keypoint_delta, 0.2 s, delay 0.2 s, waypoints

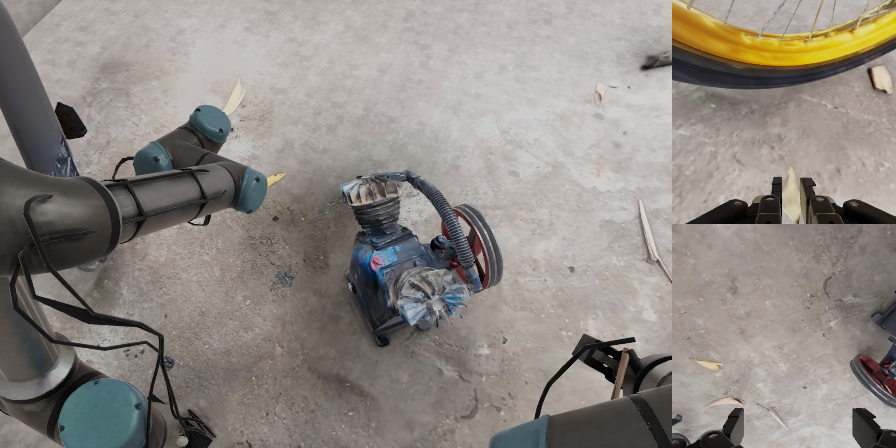R 337 583 179, 30 87 40, -81 1 58, 87. L -393 950 648, -54 84 -10, -18 1 98, 18. Camera 1011, 0 83 55, 100 0 0

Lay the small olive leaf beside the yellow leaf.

L519455502504501485497501520
